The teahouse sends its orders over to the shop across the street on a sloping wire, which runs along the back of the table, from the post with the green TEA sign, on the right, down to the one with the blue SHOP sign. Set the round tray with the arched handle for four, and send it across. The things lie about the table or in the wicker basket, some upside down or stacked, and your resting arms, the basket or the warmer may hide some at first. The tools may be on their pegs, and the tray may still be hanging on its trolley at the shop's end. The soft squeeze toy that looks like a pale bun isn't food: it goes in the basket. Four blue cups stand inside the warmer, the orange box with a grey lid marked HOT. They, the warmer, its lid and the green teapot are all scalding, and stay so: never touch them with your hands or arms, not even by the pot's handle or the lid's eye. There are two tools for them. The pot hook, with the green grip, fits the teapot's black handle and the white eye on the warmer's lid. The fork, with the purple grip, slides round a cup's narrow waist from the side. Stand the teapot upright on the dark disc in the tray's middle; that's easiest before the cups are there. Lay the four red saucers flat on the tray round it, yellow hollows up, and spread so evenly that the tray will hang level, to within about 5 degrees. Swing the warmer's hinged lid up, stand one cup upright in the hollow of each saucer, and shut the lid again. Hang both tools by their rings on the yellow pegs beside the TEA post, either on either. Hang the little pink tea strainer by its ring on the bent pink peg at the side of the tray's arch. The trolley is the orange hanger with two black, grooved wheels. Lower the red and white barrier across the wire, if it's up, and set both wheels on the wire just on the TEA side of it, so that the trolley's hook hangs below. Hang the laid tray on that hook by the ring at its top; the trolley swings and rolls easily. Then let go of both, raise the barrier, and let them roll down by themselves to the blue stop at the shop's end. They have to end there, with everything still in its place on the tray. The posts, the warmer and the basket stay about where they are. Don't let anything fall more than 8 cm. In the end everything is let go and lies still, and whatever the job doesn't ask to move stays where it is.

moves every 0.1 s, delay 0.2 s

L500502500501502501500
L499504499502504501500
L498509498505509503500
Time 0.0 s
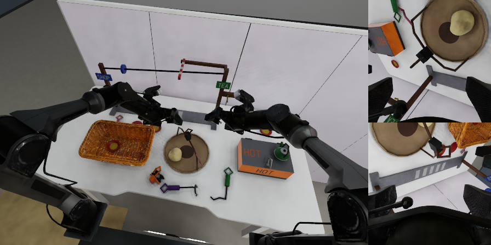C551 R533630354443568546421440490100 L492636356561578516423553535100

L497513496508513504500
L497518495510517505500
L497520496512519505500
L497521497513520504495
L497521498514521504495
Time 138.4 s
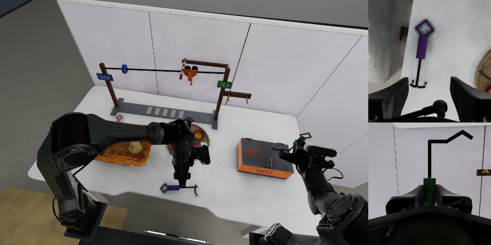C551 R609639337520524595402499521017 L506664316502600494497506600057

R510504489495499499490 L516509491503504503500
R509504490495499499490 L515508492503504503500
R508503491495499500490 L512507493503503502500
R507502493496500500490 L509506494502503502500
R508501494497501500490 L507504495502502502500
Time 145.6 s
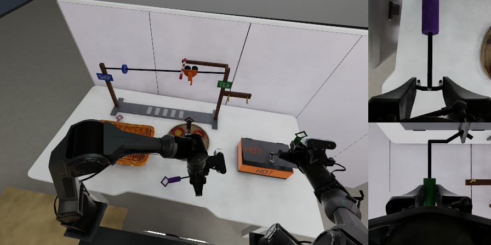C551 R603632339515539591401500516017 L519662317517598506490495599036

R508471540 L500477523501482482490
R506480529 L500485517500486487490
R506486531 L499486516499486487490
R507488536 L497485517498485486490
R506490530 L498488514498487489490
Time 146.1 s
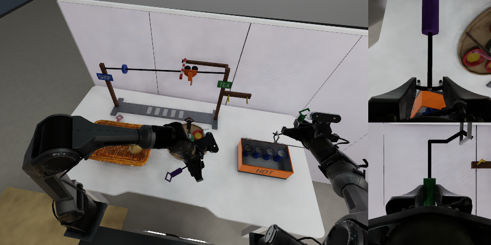C551 R606623355514538592401500515017 L518653326537592515467497594036

R506493530 L498488515497485488490
R506495533 L496487517496482486490
R506497532 L493486520495479484490
R505498528 L492485521494478484490
R503497519 L491487520493478484490
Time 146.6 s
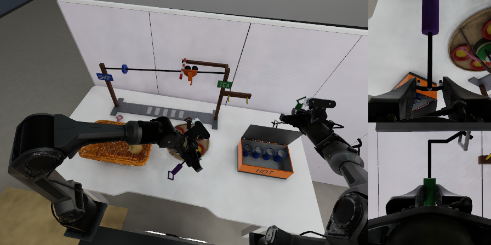C551 R608623367514538591401499516017 L515648331546586521450506586036

R502496513 L490489519493478484490
R501494505 L489491518492478485490
R501493500 L489492518492478485490
R500493496 L488493517491478485490
R500493493 L488494517491478485490
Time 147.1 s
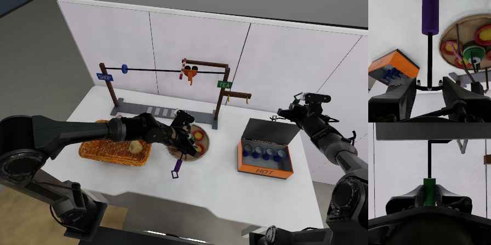C551 R608624371514538591401499516017 L510643338554579528430525566036

R499492491 L487496516490478486490
R498490492 L486497515490478486490
R501490494503500498490 L485499513490478487490
R503491496503500498490 L485500513490478487490
R509491496503500498490 L485501512489478487490
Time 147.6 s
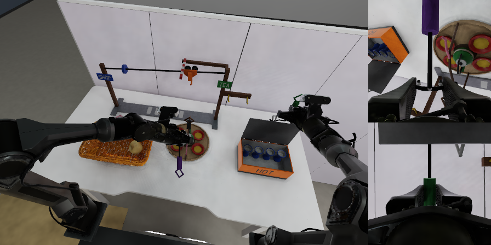C551 R608625369514539591401499516017 L504642344558573535419546536036

R513490496503501499490 L485502511489478486490
R515485494503502498490 L485503509488478487490
R516479492504504497490 L485504508488478487490
R508467488505507496490 L485505507488478487490
R501455485506510495490 L485505507488478487490
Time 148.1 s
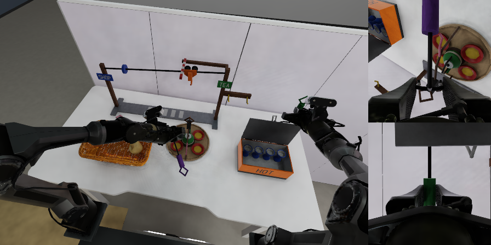C551 R613623366519538591402501520017 L497643346558571540422562504036

R488461479503512498490 L485505506489478487490
R476472476500512502490 L486505505489478487490
R472494475495509506490 L487505504489480488490
R473511475491507507490 L489505503490481489490
R477518477489505507490 L490504503492484491490
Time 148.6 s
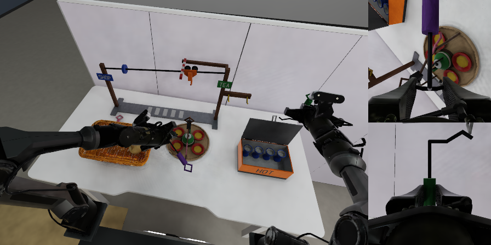C551 R606614358531538587406501533017 L492645346558569544436571473036

R477521477488502507490 L491504503493485491490
R476522478487501506490 L492504502493485491490
R475523479487500506490 L492504501493485491490
R475524479486499506490 L492504500493485490490
R475524478485499506490 L493504500493484490490
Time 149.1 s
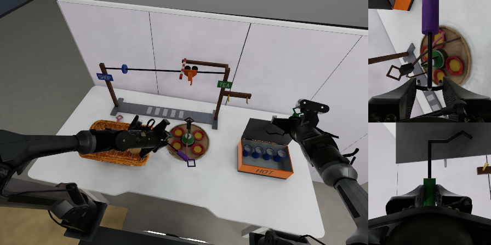C551 R597625350529557577407498536017 L489647346557568547449574455036

R477522480487498505490 L494504499494485490490
R477522480486498505490 L495504499493485490490
R476523480485497505490 L495503498493485489490
R479519483487498504490 L496503498494486490490
R479522483485497504490 L497502498494486489490
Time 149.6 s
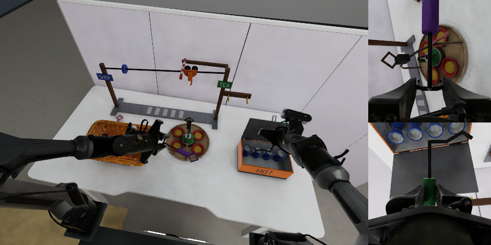C551 R586637341521576562406498534017 L487648345556565551472573438036

R478526482483497504490 L497502498493485489490
R481522484485497504490 L498502499494487490490
R480522484485496504490 L498501499495486489490
R478523484483495504490 L499501498495484488490
R482519487486496503490 L499500499496487490490
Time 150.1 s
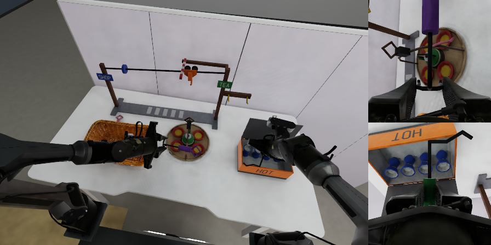C551 R577648333513589543405499531017 L487649343556562556494570429036

R481519487485496503490 L499499501496486489490
R479521486484496504490 L501499501496485488490
R482517488487496503490 L501500501497486490490
R481519487486496503490 L501500502498485489490
R479522485484495503490 L502500502499484488490
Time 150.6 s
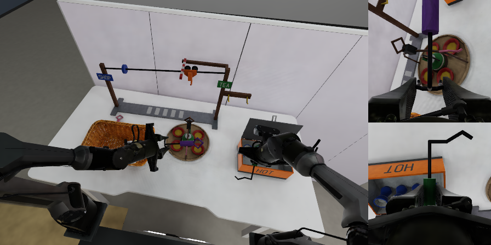C551 R570657327506597524403500526017 L489646342556556561517565426036

R483517488486496503490 L501500503499487490490
R482518487486496503490 L502498505500487490490
R482517488486496503490 L503498505501487491490
R482518488486496503490 L504497505502487491490
R488510492491497502490 L502497505502490493490
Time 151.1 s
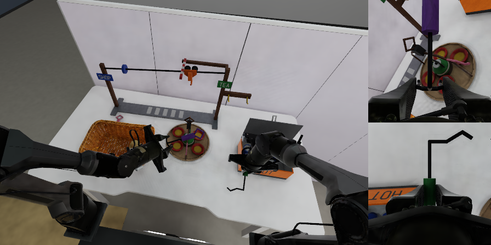C551 R562667321501600502402500520017 L491645342552548570540559430036

R490508494492497502490 L502496505502492494490
R491507495493498501490 L503496505502493495490
R491508494493498501490 L504496505503493495490
R492507494494498501490 L503497505503493496490
R493505496495498501490 L502497504503494496490
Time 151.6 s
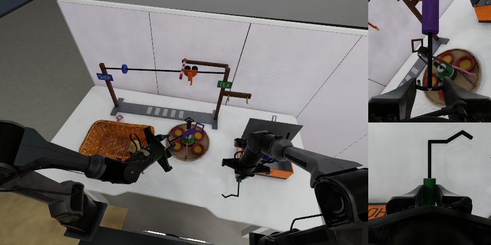C551 R558671318498600491402500518017 L493644343549544575550557435036

R495503497496498501490 L501498504502495497490
R495503498496498500490 L501498504502495497490
R495503497496498500490 L501498504502495497490
R495503497496498500490 L501498503503495497490
R496502498497499501490 L500498503502496498490
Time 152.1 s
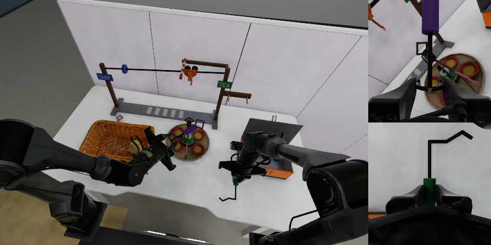C551 R555674316497599484401500516017 L494643344547540579556555438036

R498500499 L500499503502497499490
L499500502
R500498500 L499500502
R500498501 L499500502
R501498501
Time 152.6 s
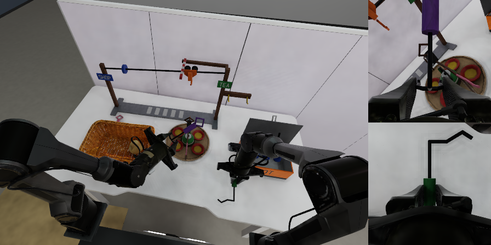C551 R554675315496598482401499516017 L494642344546538580559555441036

hold
hold
hold
hold
R500504500
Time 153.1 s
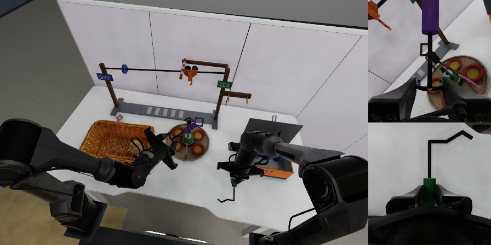C551 R554674315496598482401499515017 L494642345545538581559555442036

R500508500
R500517501500500501490
R500524502
R499526501500500502490
R499525500
R500517500
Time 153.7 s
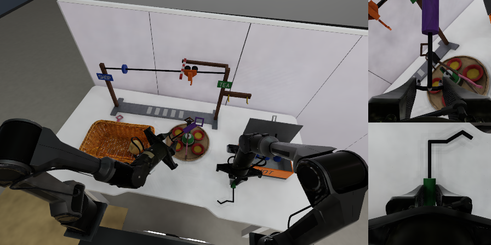C551 R554680316496598481401499514017 L494642345545538581560555442036

R500511499
R500506500
R501504499
R501503499501501501529
R501503499501501501529
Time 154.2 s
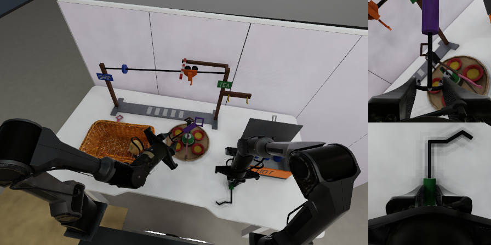C551 R554685316495598481401498514021 L494642345545538581560555442036

R500502499500501501521
hold
R500496500
R501490501
R498476504502503501500
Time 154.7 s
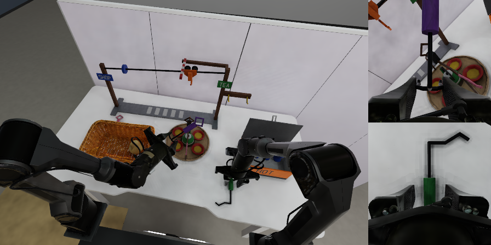C551 R554685316494598481401497515045 L494642345545538581560555442036

R494463508504504501500
R487449514507508503500
R481441515509511504500
R474437515511513507500
R470436515512514509500
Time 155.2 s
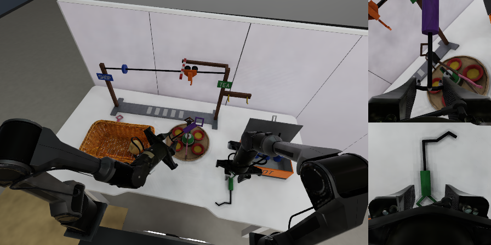C551 R550669320489599490403492523045 L494642345545538581560555442036

R469436515512515511500
R468435515512515512500
R468435514511514514500
R468434514511514515500
R468435514511514516500
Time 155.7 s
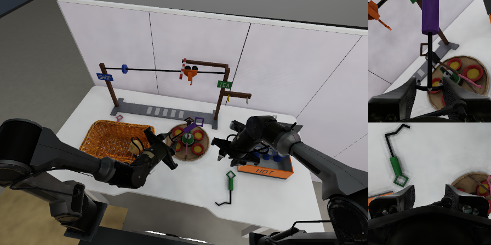C551 R539646327476597508411475538045 L494642345545538581560555442036

R468436514510514517500
R464444516507513517500
R460451518505513518500
R465466516502510515500
R472480514500507511500
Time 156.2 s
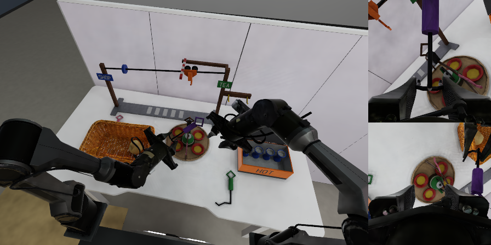C551 R524622334457587526429450550045 L494642345545538581560555442036

R479489511500505507500
R483491509500504506500
R485491507500503505500
R488492506501502504500
R489493506501502503500
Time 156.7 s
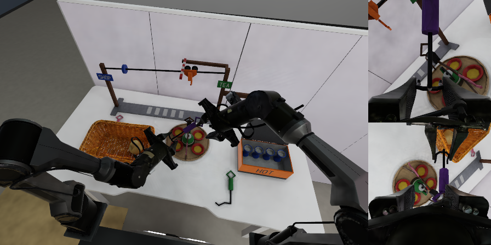C551 R518620337452584527437446555045 L494642345545538581560555442036

R489494506501502503500
R489494506500502504500
R489494506501502504500
R491494505501501503500
R494494503
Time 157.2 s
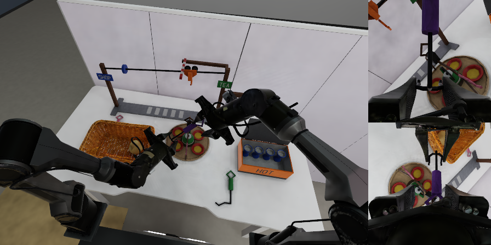C551 R514619339450582527440445557045 L494642345545538581560555442036

R496494502
R496494502
R496494502
R496494502
R497496501
R498498501
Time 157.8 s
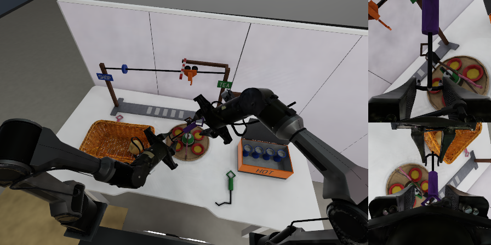C551 R513618340449582528441443557045 L494642345545538581560555442036

hold
hold
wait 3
R497504502
R495508503499501500500
R491513505
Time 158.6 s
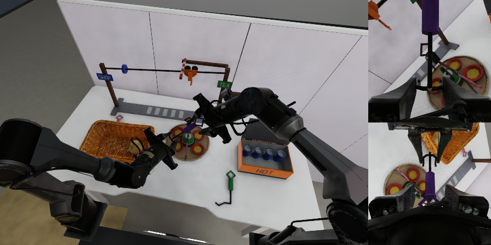C551 R512618340449581529441443557045 L494642345545538581560555442036

R491516506
R491517505499501499500
R494515503
R496513502
R498512502499501498500
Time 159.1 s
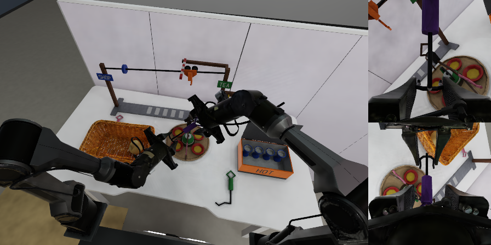C551 R508623342449581529442443558045 L494642345545538581560555442036

R498512502
R498512502
R499510501
R500509501
R501509500
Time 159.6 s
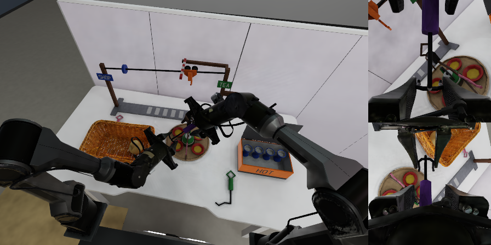C551 R506626344449581529443443559045 L494642345545538581560555442036

R502508500
R503506499
R503505499
R503505499
R503505499499500498460
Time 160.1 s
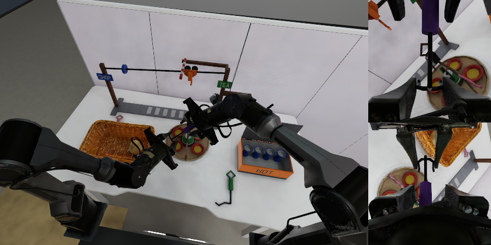C551 R506627344449581529443443559045 L494642345545538581560555442036

R502504499500500498460
R502503500500500499471
R500501500500500500484
R500500500500500500484
R501500500500500500484
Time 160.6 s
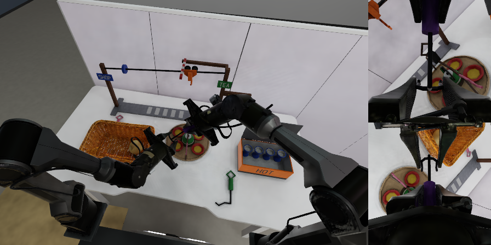C551 R506628344450582528442444559017 L494642345544538581560555442036

hold
hold
L501500500500501501523
L501500500500500500523
L501500500500500500515
L500501500
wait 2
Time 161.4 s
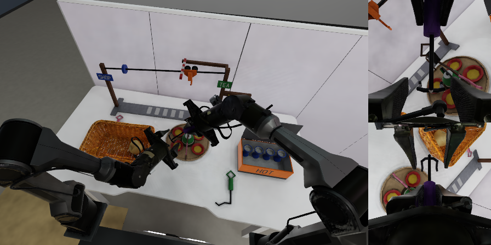C551 R506628343451582528442445559017 L494642345545537581560555442057

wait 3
L497499495
L495497491
L488493487500501502500
L479489486501501503500
L471488494503502507500
L467489503505503510500
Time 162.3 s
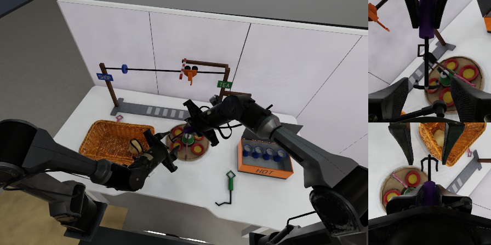C551 R506628343451582528441445559017 L493640341547538580558555440057

L467492517506503515500
L468495527507503518500
L475498525506503516500
L477498525506505517500
L476497528506505519500
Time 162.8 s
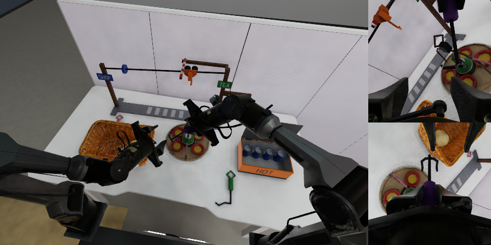C551 R506628344451582528441445559017 L481636347543539581545569443057

L481498522505504515500
L482495524506505516500
L480492529507506518500
L477491533507507522500
L477491533506508524500
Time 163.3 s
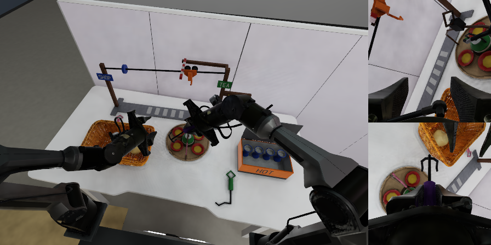C551 R506628344451582528441445559017 L472636358538543582525580446057

L478494531505509524500
L478497529503510524500
R503498499500499500490 L479503525501510524500
R506496499501498499490 L479507522499511524500
R513495498503494497490 L479512518497512523500
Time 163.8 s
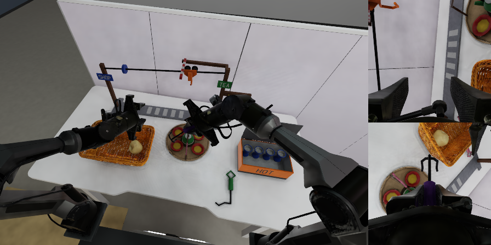C551 R507628344451582528441445559017 L462634372532551580488586450057

R519494497505491496490 L479516516495512522500
R526497497508487494490 L480519514493513521500
R531501497509485492490 L480520513492513521500
R534507496509482490490 L480520512492514520494
R534509496510481490490 L479520512491514519494
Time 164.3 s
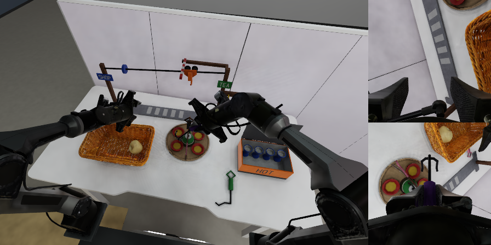C551 R516626344453583530429444543017 L454642378528567569455573448056

R534510495510481490490 L478520512491515518495
R534510495511481490490 L478520512490516518500
R534510494511481490490 L478520511490517517500
R534510494512481490490 L478520511490517516500
R534511493512481491490 L478520511490517515500
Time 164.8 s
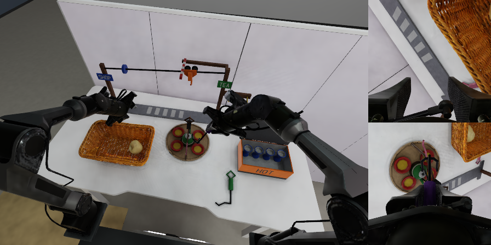C551 R529630344456584531415450516017 L446650383523580555431553451050

R535511493513482491490 L478520511490517515500
R536511494514483491490 L478519511490518514494
R537511494515483491490 L477519511490518514494
R538511494515484490490 L476520511489519513495
R539512493515485490490 L476520511489519513500
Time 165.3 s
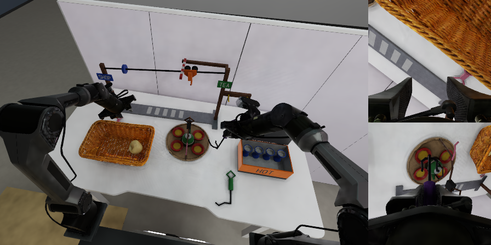C551 R545634342459584536409462484017 L438659388518591537411531465045

R539512492515487490490 L476520511489519512500
R539513492515489490490 L476520511489519512500
R525508495511493494490 L483513506493512507500
R522508495510494494490 L484511505494511506500
R521507495509496494490 L484510506494511506500
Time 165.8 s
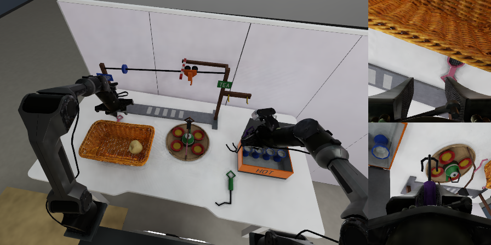C551 R561639340463581545410480462017 L430668393509598519402512487043

R522508494509496494490 L484510507494511506500
R515506496506498496490 L487506504495508504500
R512505496505498497490 L489505503496506503494
R511505496504499498490 L490504503496506503494
R510505496504499498490 L490504503496506503500
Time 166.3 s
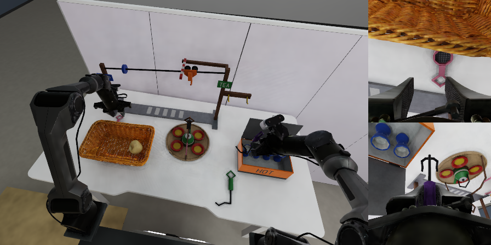C551 R569642338466578552411492455017 L425672396505599512400505500039

R508504497503500498490 L490504502497505503500
R507504497503500498490 L491503501497504502500
R505503497 L493501501498502501500
R505504497502500499490 L493501501498502501500
R505504497502500499490 L492501501498503502500
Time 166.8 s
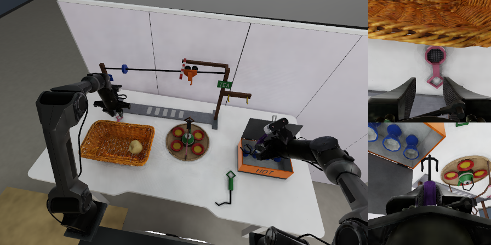C551 R573643337468577555412498453017 L423675397502600508400501507037

R505504497 L493501501498503502500
R503502498 L494500500
R500501498 L496499500
R499501498 L497498499
R498501498 L497497499
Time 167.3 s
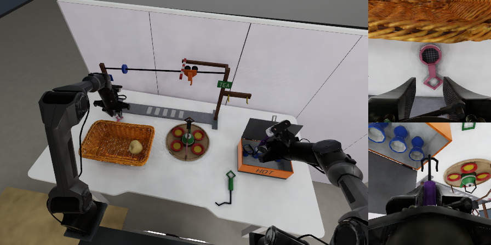C551 R575644337470577556412500452017 L422676398500600506401500510037

R498501498 L497497499
R498501498 L497497499
R498501498 L497498499
R499501499 L498498500
L499498500
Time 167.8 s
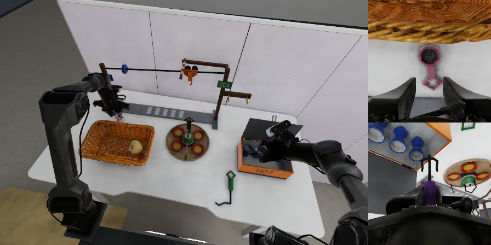C551 R575644337469577556412499453017 L421676398500600506401500510037

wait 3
L500504501
L500510502
L499522503
L498534502
L498536502
L499534501
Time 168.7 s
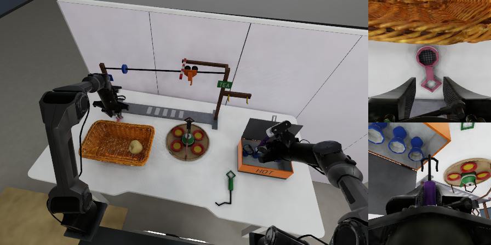C551 R575644337469577556412499453017 L421681398500600506401500510037

L500524501
L500516501
L500510500
L501508499
L501507499
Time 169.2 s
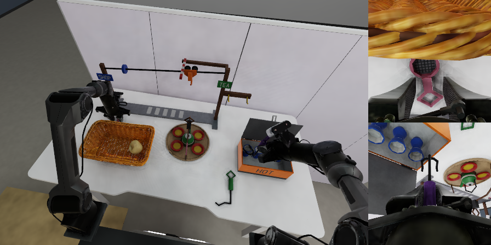C551 R575644337469577556412499453017 L420687399500600505401499511037

L500507499
L501507498499500500463
L501507498499500500463
L501506499499500500479
L501504499500500500490
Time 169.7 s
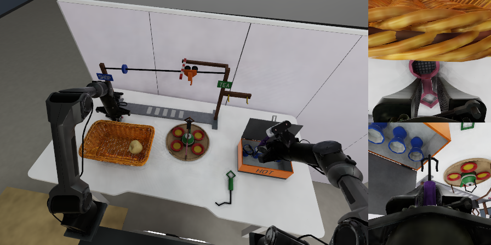C551 R575644337469577556412499453017 L420688399500600505401499511011

R499501499500503499490 L501498499500500499490
R498501499500505499490 L501492499500500499490
R498501499500512499490 L503478498502502498490
R497501499499516499490 L505464497504503497490
R499500499499513499490 L504466498504502497490
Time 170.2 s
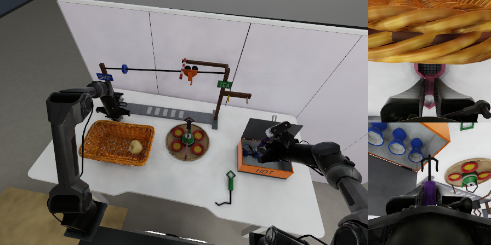C551 R574644336472577557409499458017 L420687398501600506401500511011

R500500499500512499490 L505462499506503496490
R499500499501512498490 L507459497507504496490
R499500499501513498490 L509454496508505495490
R501499501501510499490 L507464498506504496490
R501498501502509499490 L507463497508504496490
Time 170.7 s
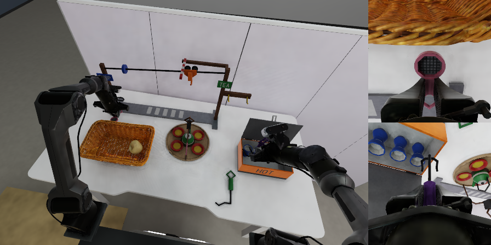C551 R573646335484578560403499475017 L423673399506599515401503517011

R500498501502509499490 L508461495509505496490
R499498501502510499490 L510454496512506495490
R501498501502508499490 L508462499510505496490
R501497502502507499490 L508461501511505496490
R500497502503507499490 L509458500513505496490
